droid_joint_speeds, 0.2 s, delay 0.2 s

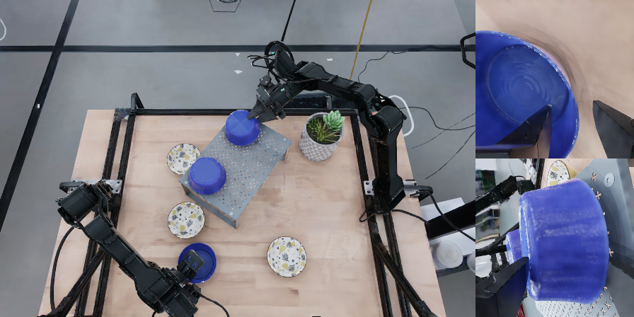R joints -44 121 95 -41 -61 28, 234 -38 178, -46 77 -45, 22 -39 -89, 55. L joints -43 118 82 -55 -14 -3, -235 170 41, 19 -16 -97, -73 63 -24, 31. Camera -300 -5 1033, 42 2 -91, 1 -100 -1

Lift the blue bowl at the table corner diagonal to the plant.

[0.00, 0.00, 0.00, 0.00, 0.00, 0.00, 0.18, 0.00, 0.00, 0.00, 0.00, 0.00, -0.01, 1.00]
